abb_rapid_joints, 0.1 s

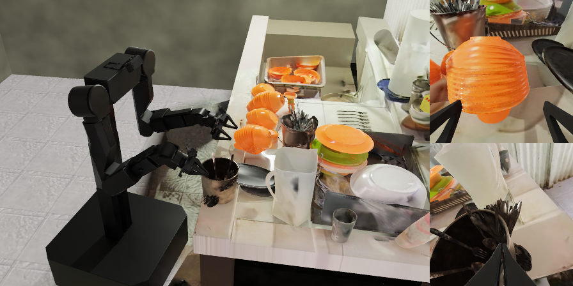R joints -13 3 3 -117 -15 -17 65, 479 -189 156, 89 12 -45, -3 -95 -32, 2. L joints -1 -6 2 112 6 1 -42, 446 239 76, 93 2 -37, 2 -100 0, 99. Camera 965 -1397 1189, -29 77 -56, 94 35 0
T_ROB_R: MoveAbsJ [-13.4,2.7,3.1,-116.6,-14.6,-17.4,65.3], vmax, fine, tool0;
T_ROB_R: g_MoveTo 2.2;
T_ROB_L: MoveAbsJ [-1.2,-5.9,1.7,112.0,5.9,1.5,-42.1], vmax, fine, tool0;
T_ROB_L: g_MoveTo 99.3;

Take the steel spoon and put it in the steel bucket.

T_ROB_R: MoveAbsJ [-14.9,3.2,2.7,-117.8,-15.3,-17.9,68.2], vmax, fine, tool0;
T_ROB_R: g_MoveTo 0.0;
T_ROB_L: MoveAbsJ [-0.9,-6.9,2.4,112.6,9.0,0.4,-43.1], vmax, fine, tool0;
T_ROB_L: g_MoveTo 99.0;
